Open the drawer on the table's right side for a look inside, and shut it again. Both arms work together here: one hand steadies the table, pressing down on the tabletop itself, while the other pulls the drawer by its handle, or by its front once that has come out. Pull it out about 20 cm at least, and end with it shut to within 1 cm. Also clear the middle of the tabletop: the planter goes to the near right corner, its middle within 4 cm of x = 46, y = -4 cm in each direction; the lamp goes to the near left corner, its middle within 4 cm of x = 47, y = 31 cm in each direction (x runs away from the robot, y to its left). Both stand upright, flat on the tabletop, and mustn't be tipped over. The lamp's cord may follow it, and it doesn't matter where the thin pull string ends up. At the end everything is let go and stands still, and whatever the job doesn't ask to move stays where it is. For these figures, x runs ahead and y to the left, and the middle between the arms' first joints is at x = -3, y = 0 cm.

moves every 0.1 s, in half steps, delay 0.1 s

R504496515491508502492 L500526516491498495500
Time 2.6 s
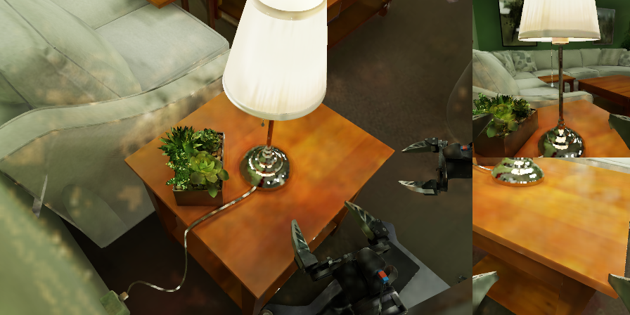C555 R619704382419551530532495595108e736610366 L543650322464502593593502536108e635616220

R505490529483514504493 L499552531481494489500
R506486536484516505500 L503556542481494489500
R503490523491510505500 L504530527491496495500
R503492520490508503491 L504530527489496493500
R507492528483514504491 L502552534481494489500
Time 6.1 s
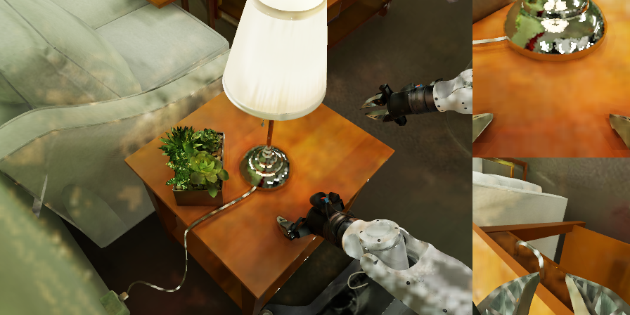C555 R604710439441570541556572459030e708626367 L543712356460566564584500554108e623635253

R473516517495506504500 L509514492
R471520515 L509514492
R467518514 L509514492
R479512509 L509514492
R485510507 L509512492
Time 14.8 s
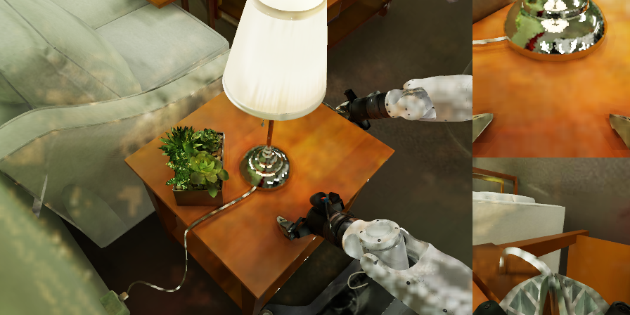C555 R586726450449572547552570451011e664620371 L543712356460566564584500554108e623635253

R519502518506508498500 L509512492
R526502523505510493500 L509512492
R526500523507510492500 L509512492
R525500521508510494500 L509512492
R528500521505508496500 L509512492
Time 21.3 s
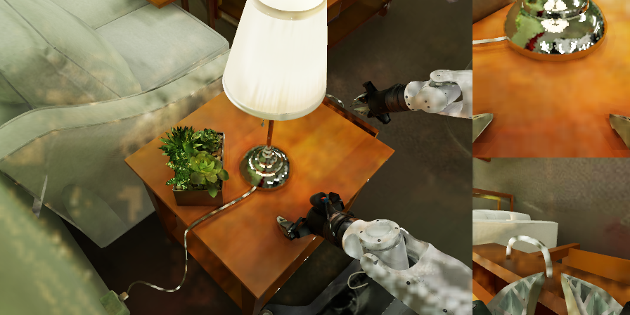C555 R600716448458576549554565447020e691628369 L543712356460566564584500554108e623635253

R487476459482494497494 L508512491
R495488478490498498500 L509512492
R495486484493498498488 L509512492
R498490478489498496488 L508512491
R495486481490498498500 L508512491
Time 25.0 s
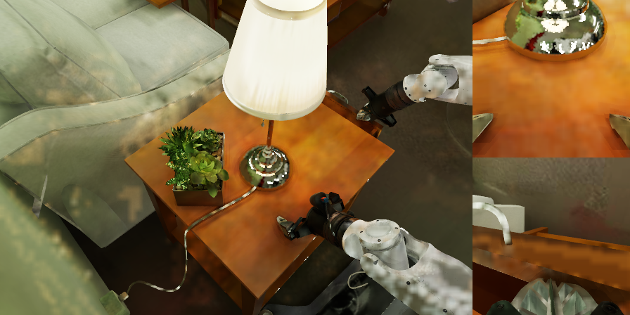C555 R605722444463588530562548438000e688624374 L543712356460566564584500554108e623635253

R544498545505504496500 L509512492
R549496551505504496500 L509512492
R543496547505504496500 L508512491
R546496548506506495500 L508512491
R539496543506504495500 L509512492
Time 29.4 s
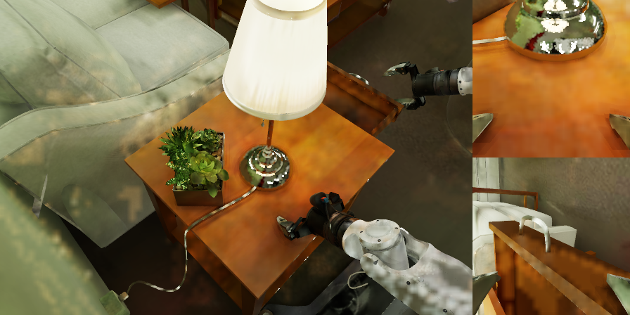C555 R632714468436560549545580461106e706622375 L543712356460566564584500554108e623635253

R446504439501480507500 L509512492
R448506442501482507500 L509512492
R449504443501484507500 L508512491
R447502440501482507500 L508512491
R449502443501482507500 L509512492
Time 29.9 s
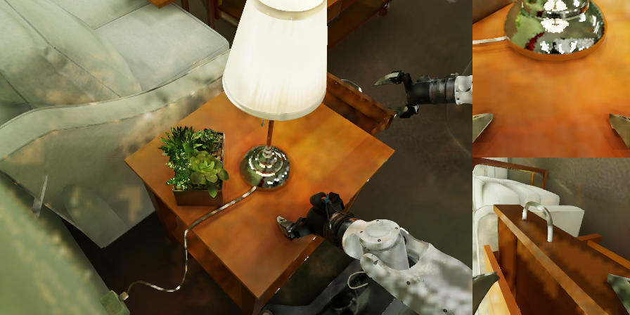C555 R623714457428555542546583469107e705623373 L543712356460566564584500554108e623635253

R445502441501482507500 L509512492
R444502440501480507500 L508512491
R450498448501482507500 L508512491
R448498445501482507500 L509512492
R445498441503482507500 L509512492
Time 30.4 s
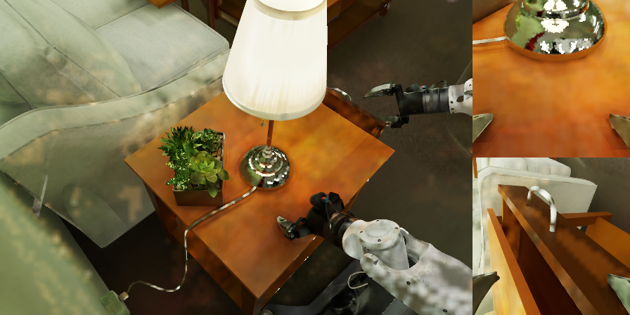C555 R612714445419550531545586478107e702624372 L543712356460566564584500554108e623635253

R450500448501484507500 L508512491
R445500444501482507500 L508512491
R446498446502482506500 L509512492
R455496454501486507500 L509512492
R460496460499490506500 L508512491
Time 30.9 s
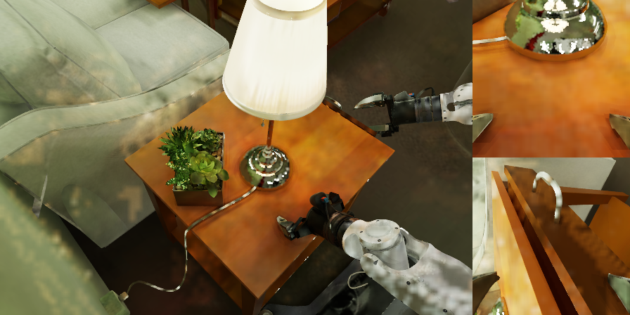C555 R602715434414546521544589487107e697625372 L543712356460566564584500554108e623635253

R464496465498492504500 L508512491
R473496473500494503500 L509512492
R473494473498494504500 L509512492
R474494474499494506500 L508512491
R473496473501494504500 L508512491
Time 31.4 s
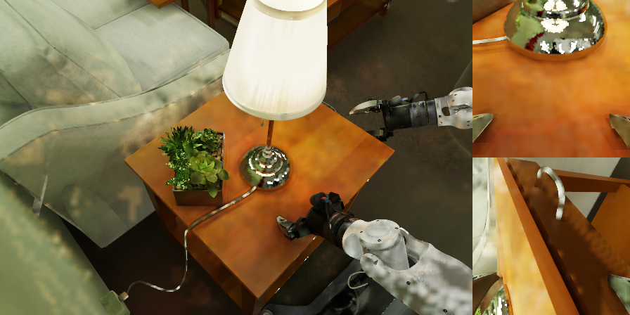C555 R597715428412544517542590489108e695626371 L543712356460566564584500554108e623635253

R478496479 L509512492
R481496482 L509512492
R482496481497496503500 L508512491
R481496479498494504500 L508512491
R479496481500494503500 L509512492
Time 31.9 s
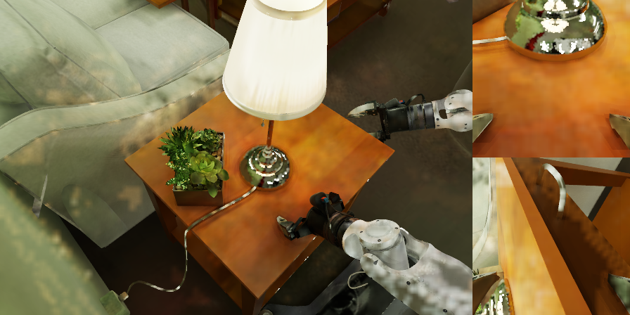C555 R594715425411543515542590490108e694626371 L543712356460566564584500554108e623635253

R479496481 L509512492
R482494484 L508512491
R486494486 L508512491
R490494490 L509512492
R491496492 L509512492
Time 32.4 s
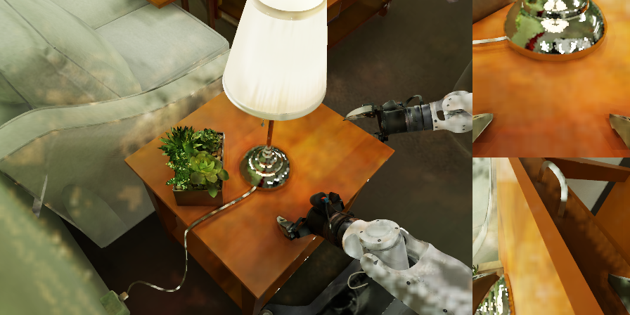C555 R592715423411543514542590491108e693626371 L543712356460566564584500554108e623635253

R492496493 L508512491
R492496493 L508512491
R492496493 L509512492
R492496493 L509512492
R492496493 L508512491
R492496493 L508512491
R492496493 L509512492
R493496495 L509512492
R493496495 L508512491
R493496495 L508512491
R519492508 L504484492
R544490523 L500454490
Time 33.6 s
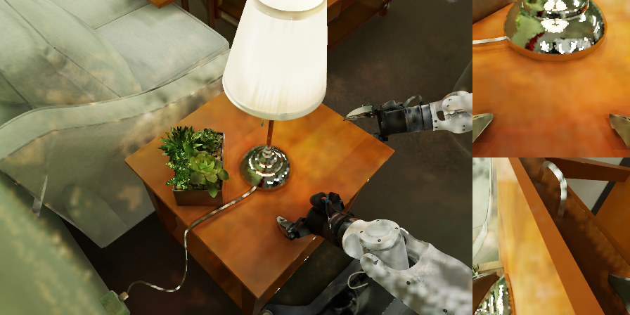C555 R592714423410542514541591491108e694626371 L544712355460566563584500554108e623635252

R565492540 L489430496502500499500
R554502536 L486446501
R549480530510498497500 L466456489509488495483
R554456526519492498500 L447454479516478487483
R548444518529490497491 L432458473519474485474
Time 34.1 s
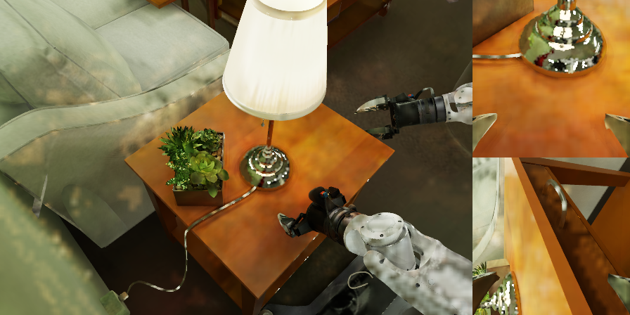C555 R602709428409541512540591495108e701624373 L540701352460567563581494558097e624635251

R526436500535488495491 L430468474520474484482
R508456491522490498495 L453480484512482490491
R508454494522490498493 L455482482511482491481
R509442492530488496493 L445478480517478486482
R509454498522492498500 L455482482511484491491
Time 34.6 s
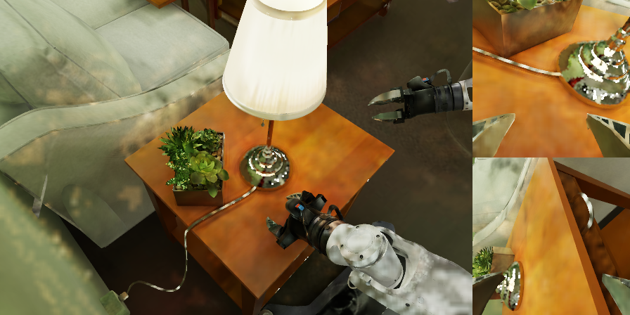C555 R606696427409539513541589520096e717618374 L528695347457564564567475570063e624636255

R501458494522490498494 L453480484512482490482
R496452485532488495495 L442476480519476485482
R478444476536486497493 L428474471519472485474
R467452468534486498495 L429476472517472483482
R478472479520492499500 L455482485512484490491
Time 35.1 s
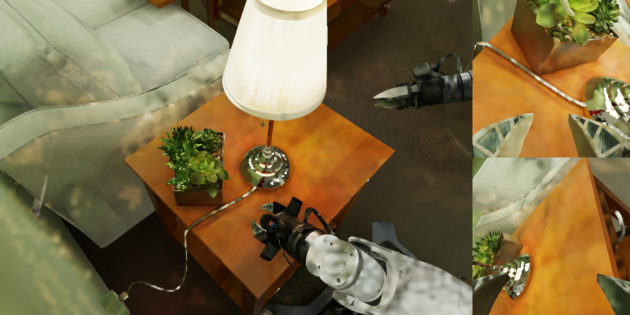C555 R603683423408538513539579547087e725612375 L514692340452561563548458577030e622637262

R474482477519492498500 L458484490512486493486
R462484474527492496500 L454486488514482489487
R457476473523492500500 L453484489512482490493
R455476469521492501495 L451486493512482490494
R451478470527490499495 L447492494516480487495e467500526
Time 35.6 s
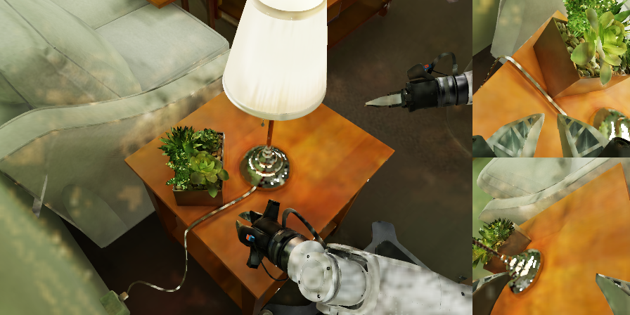C555 R593678415408537512536567565084e724612376 L504689337449560562531445578011e617637269

R453476471523492500500 L452490495514482489500e469498519
R453476474523492500500 L452494495511484488494
R449476469526490500500 L446494500516482487494
R453476471522492502500 L449492500512482490500
R453478471523492500495 L448496503512482490500
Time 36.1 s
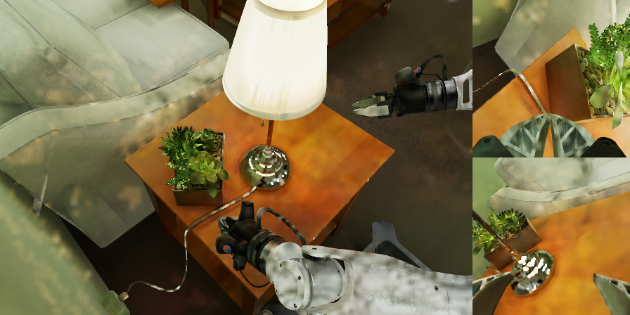C555 R581673406407535512530551581081e719614377 L493689336446558561512434574000e609636277

R449476469527490499495 L445498508517480486500e457490527
R452474469522492502500 L451498506514484489500e460490517
R453478471521492501500 L448498503512484490500
R448478467526490500500 L444500507514480486500
R453474471523492500500 L449498507514482489500
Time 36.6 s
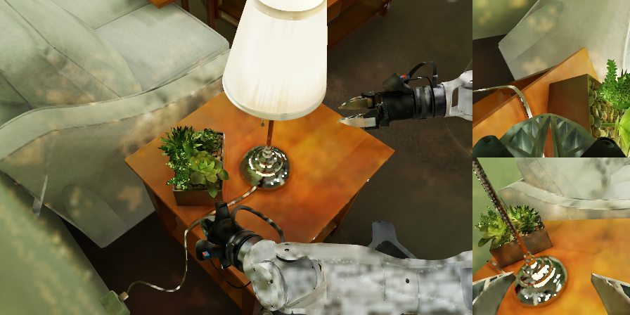C555 R568668398407534512523531592077e712617377 L481691337444558559492425566000e600634283

R455478469523492500495 L447496507515482490500
R449476469526490500495 L444502507514480486500e449480513
R453478471521492501500 L449496507512484490500e454482506
R448484477520494499500e458514495 L451498516511486491500
R441490478520494499500 L448504521514482489500
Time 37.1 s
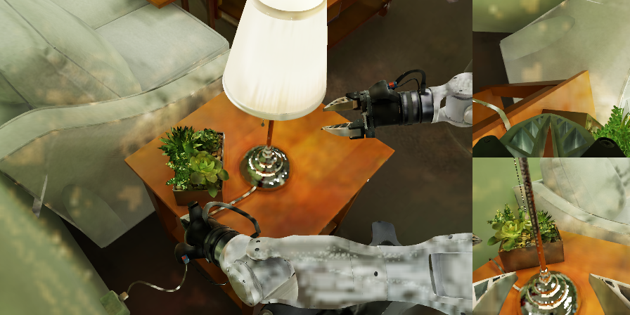C555 R556663389406532511515511598073e703619378 L469693339442558557474420554000e588629288

R438486480518494501500 L446498525512482490500
R464494490513496500500 L467496516508488494500
R470502504 L472496520506490495500
R469510509 L469502519506490495500
R468508508 L470496524506492498500
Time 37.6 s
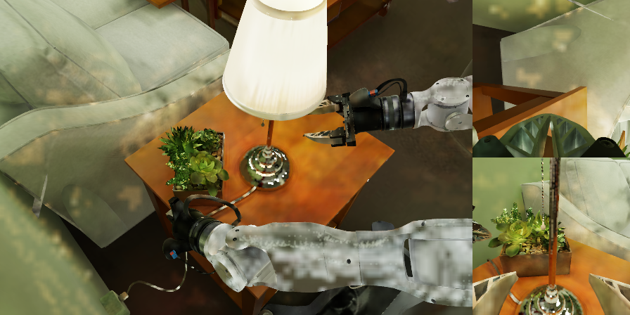C555 R544662385406532510511501599073e692622377 L460695344439558554462419544000e578622291

R473506508 L475496520506492498500
R479506509 L480496516505494496500
R483502508 L479494512504494499500
R488504507 L480492511503494500500
R488502507 L486496511
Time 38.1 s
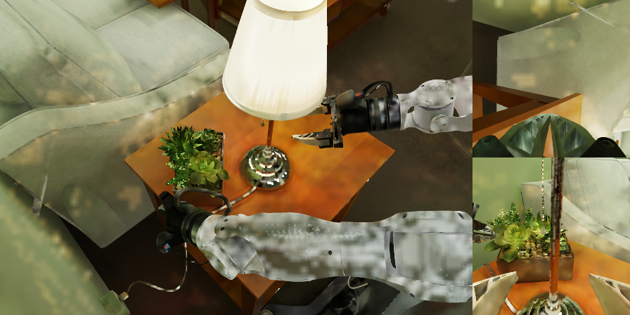C555 R538664385406532510511501599073e686622376 L456696348438558553457418539000e571617291

R488502507 L485494510503496500500
R488502507 L483494508
R492502509 L488494507502498499500
R496500508 L491492502
R501498507 L493492501
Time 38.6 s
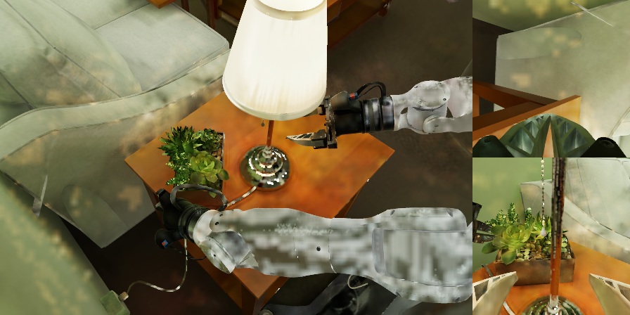C555 R535665386406532510511501599073e683623375 L454696350437558552455419537000e565612290

R501498507 L494494499
R501500507 L493494498
R502500506 L493494498
R502498506 L493492498
R502498506 L492492499
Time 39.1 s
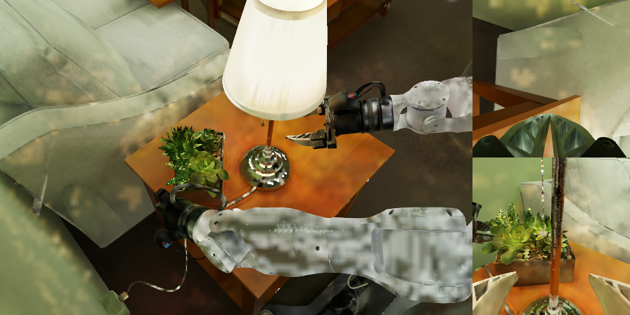C555 R535665385406532510511501599073e683622375 L454696350438558552455419537000e565612290

R503500507 L494496499
R502500509 L494494499
R502500509 L493492498
R502500509 L494492499
R503498507
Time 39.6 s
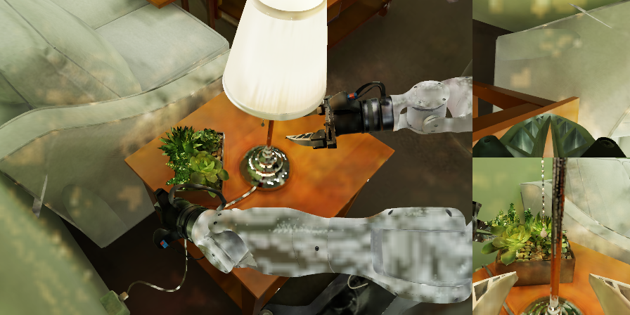C555 R535665385406532510511501599073e682622375 L453695350437558552455418537000e565612290

R503498507
R502500506
R502500506
R502500506
R502500506
R474508513503500500500
R450516517
R461510509
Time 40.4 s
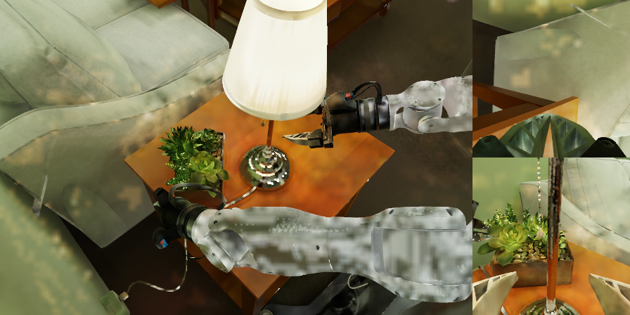C555 R532666387406531510511500599073e680622375 L453695350437558552456418537000e565612290

R467510506
R463512509
R468508505
R475508504
R477510506
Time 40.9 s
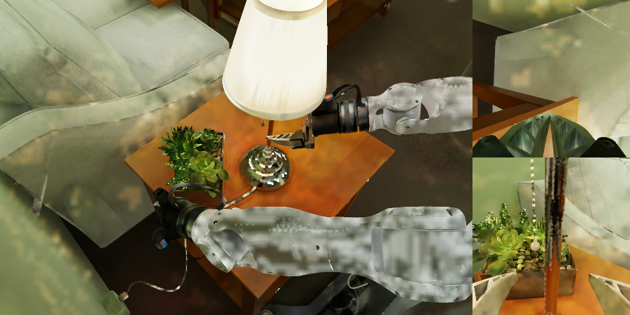C555 R523668388406531510511500599073e669621373 L453695350437558552456418537000e565612290

R478506505
R483504504
R488504502
R494502502501498502462
R500500503501498502462
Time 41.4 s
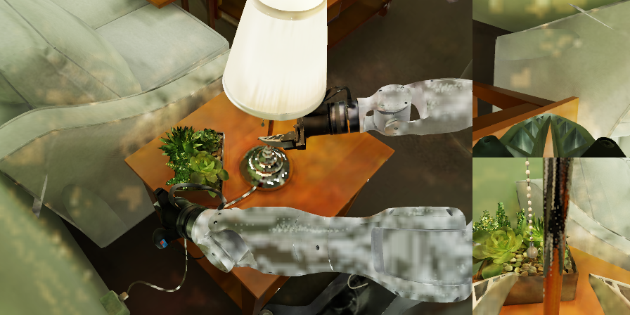C555 R519670388405531510510500599066e664620371 L453695350437558552456418537000e565612290

R501500504502500499476
R500500503502502499494
R501498504
hold
hold
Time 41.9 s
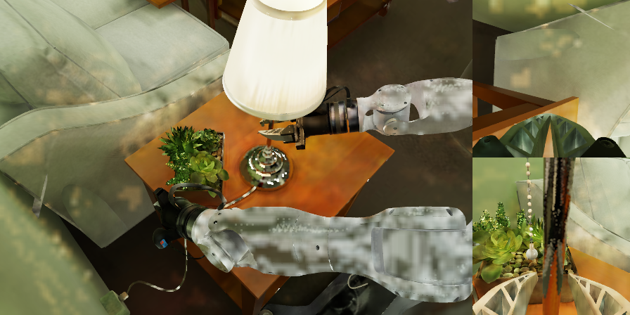C555 R519669389405531510510499599035e663620371 L453695350437558552456418537000e565612290

R503502503500500500464
R503502503500500500464
R503502503500500500479
R503502503500500500488
R503502503500500500488
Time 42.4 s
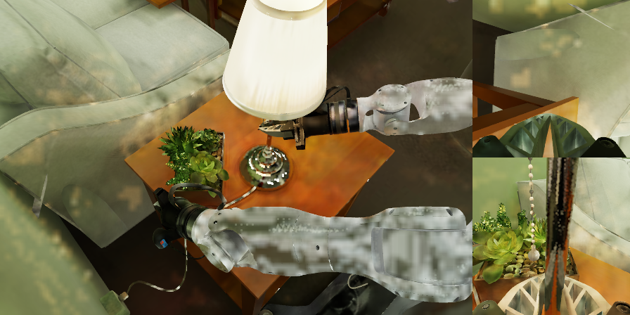C555 R518669388405531510510499599012e663620371 L453695350437558552456418537000e565612290

R503502503500500500488
R501490504
R501478504
R500480503
R497480505
R494480505
R493480503
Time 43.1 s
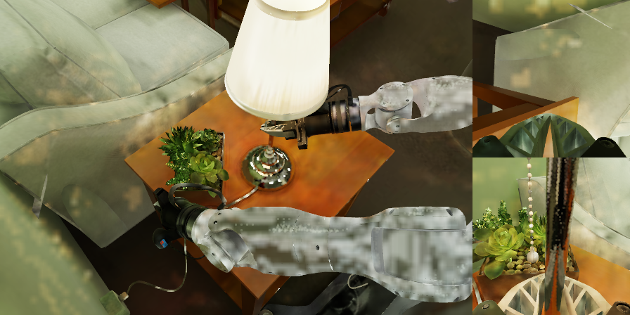C555 R520669388406533509510499600012e664620372 L453695350437558552456418537000e565612290

R493480503
R494480505
R494480505
R493480503
R493480503
R493480503
R493480503
R493480503
R493482503
R493482503
R494482502
R494484502
R494484502
R493482501
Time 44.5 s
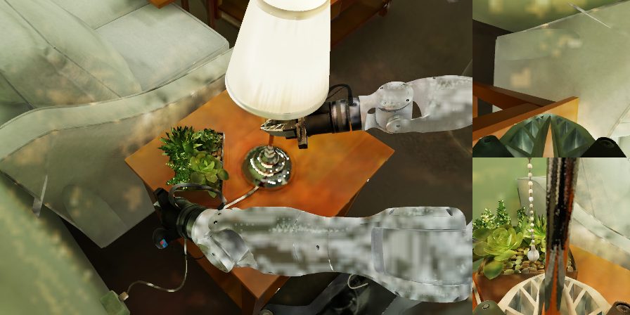C555 R520669389406533510510499600012e665620372 L453695350437558552456418537000e565612290

R493482501
R493484501
R497482497 L506502513
R503482495 L511502530500498500500
R517482486 L517500540
R525480480 L519500539500504500500
R533482471 L523500528501514502500
R539482466 L527498524501522502500
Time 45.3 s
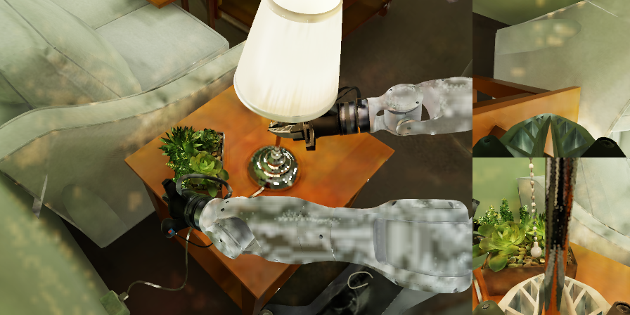C555 R525669387406533511511499599012e671621373 L457696358439558554456418537000e566612293

R547482462 L533502515500528503500
R551482461 L542504517500534503500
R552484463 L554508523501532502500
R552486463 L560508524501530502500
R550486460 L565510527501528502500
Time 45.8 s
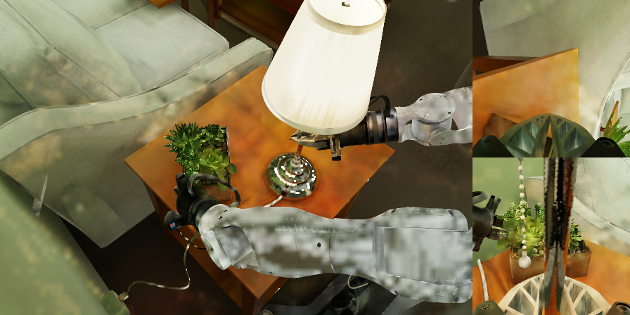C555 R539668379406533511511499599012e686624374 L467695363453555569468417546000e567613290

R547486462 L568510530501524502500
R539486469 L569508529503518500500
R534486472 L571508528503514500500
R522484480 L570510526503512500500
R512486483 L568510525503512500500
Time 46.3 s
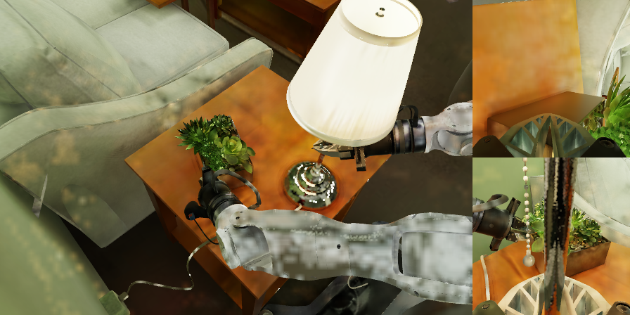C555 R551669373406533510511499599012e697624373 L483696370465553577478415548000e576621291

R501484489 L570508526503512500500
R497484493 L570506526503512500500
R493484495 L571506528503512500500
R493484495 L570506526501512502500
R493484495 L567506526503510500500e541520487
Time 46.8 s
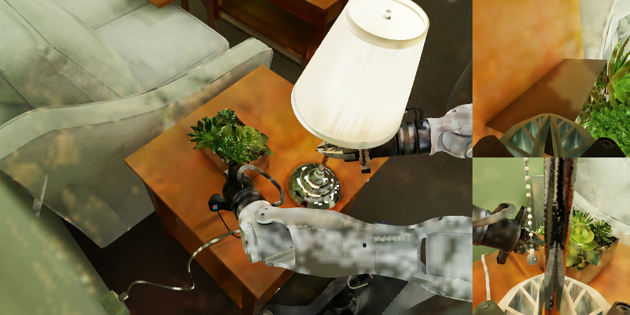C555 R552669372406533510510499599012e699624373 L499697376472551581483414548000e588627292

R493484495 L560506524503510500500e533518484
R493484495 L544510513498508501500
R493486495 L537504514500506500500
R495488497 L534502514503506500500
R495490497 L533504512503506500500
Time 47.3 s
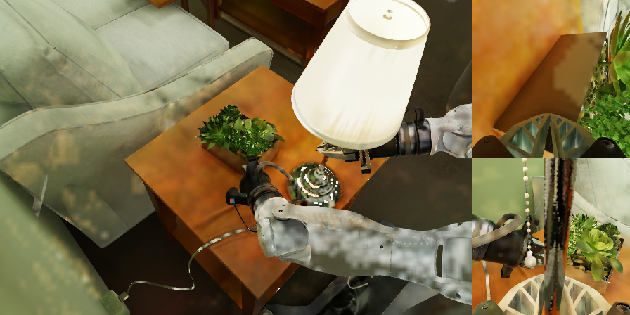C555 R552668371406533510510499599012e699624373 L510697380476550583487413548000e595630291

R495490497 L528504509
R495490497 L523502510
R495490497 L522502508500504500500e502506483
R495490497 L519502508e498506478
R496490498 L518508503498506501500
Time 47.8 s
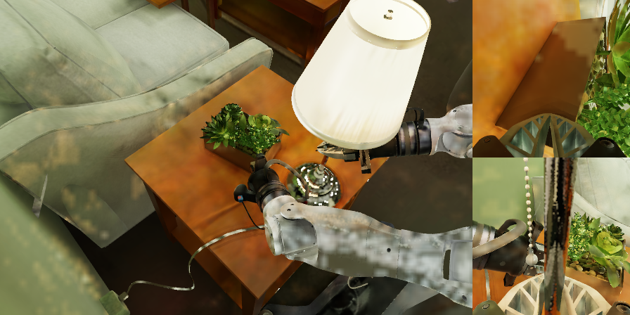C555 R552668371406532510510499599012e699624373 L515697382478548585487412546000e598631289

R497492500 L518506503
R498496501 L515502503
L511502504
L507502505
L505502503
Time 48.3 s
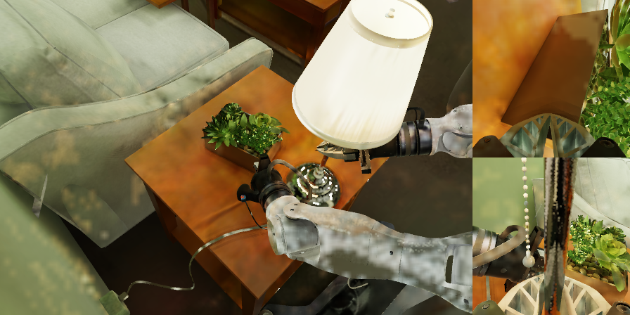C555 R552667371406532510510499600012e699624373 L517698382479549585489413547000e598632287

L505500503
L504498505
L504498505
L503498503
L503498503
L504498505
L504498505
L503498503
L503498503
L504498505
L501486476500502503500
L500472449499504506500
L493470431499502508500
L494484454499500506500
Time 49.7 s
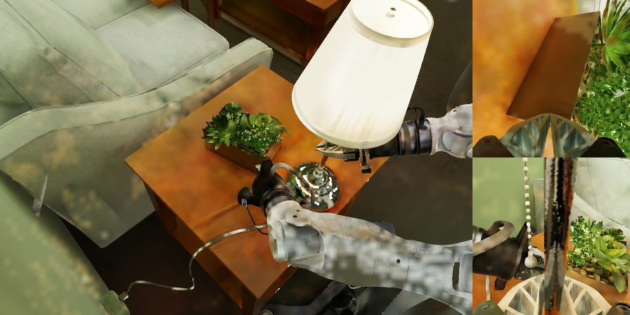C555 R552667371406532510510499600012e699624373 L518694377480548585492412547000e601634283

L494490451497506518500e505514432
L498486437494512531500e501514399
L504494422489514537500
L509492428492516538500
R493500495 L506492428492516538500
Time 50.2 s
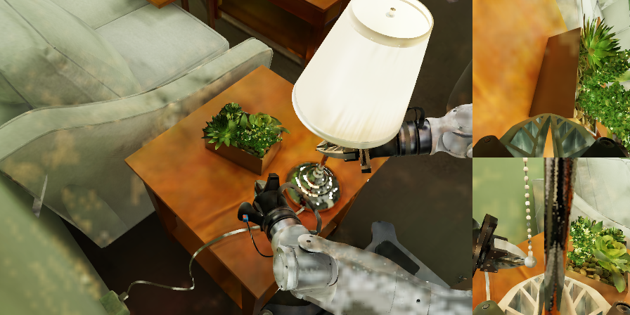C555 R552667371406532510510499600012e698624373 L516690362475546585515415550000e603636265

R488500492 L505492427492514538500
R472500481499500498490 L506492428492514535500e502482406
R463504473 L508494427492514535500e500476410
R452504459499498496490 L509498428489514534500
R445504454 L510502430488514536500
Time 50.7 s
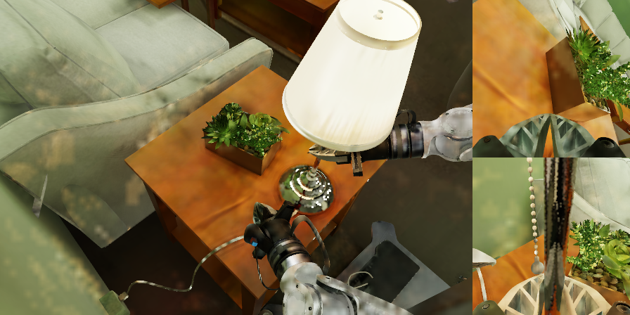C555 R546667368406532510511499599012e692626371 L516686344470542586548429551000e604633243

R440502454499500496490 L509500434489512534500
R437502453 L510504438488510530500
R454500462 L506502457491506520500
R456500461 L505500458492506522500
R447504460 L504498451491510528500
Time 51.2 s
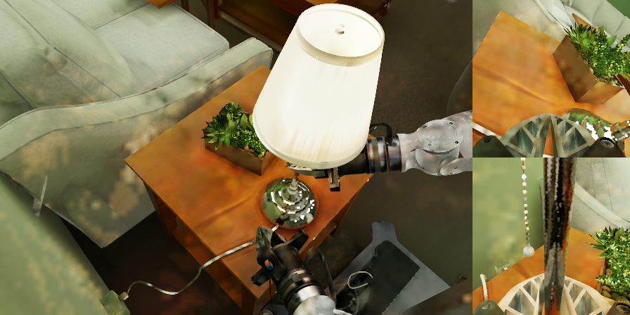C555 R532667359407534510511500599012e678628365 L517686329466541585569450552000e607627230

R454504462 L504502453492508522500
R451498455 L502500452490506523500
R444502455 L506498447490508529500
R454498462 L506502457492508522500
R456494461 L506504454492508522500
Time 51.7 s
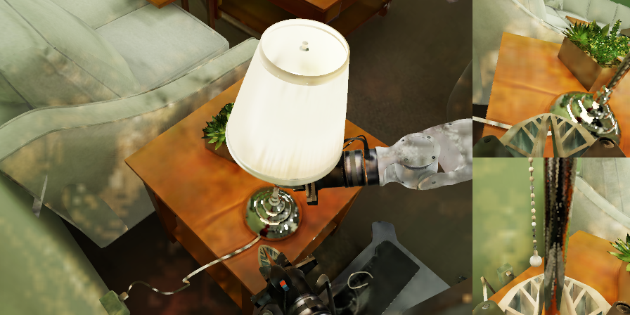C555 R520668351407535511511500599012e665628359 L518685318462539584582472550000e610622223

R456498464 L503500449490508526500
R464498468 L504504453492506519500
R469496468 L502502478496504508500
R472498471 L501504492
R476498473
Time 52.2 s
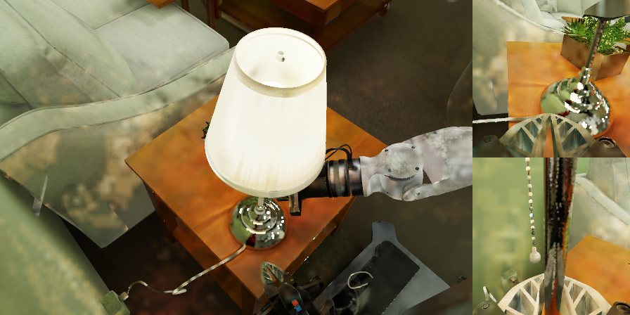C555 R511668345407535511512500599012e656625354 L518685309460537584587487547000e612619219

R481496477
R484496480
R485496481
R488496482
R493500482
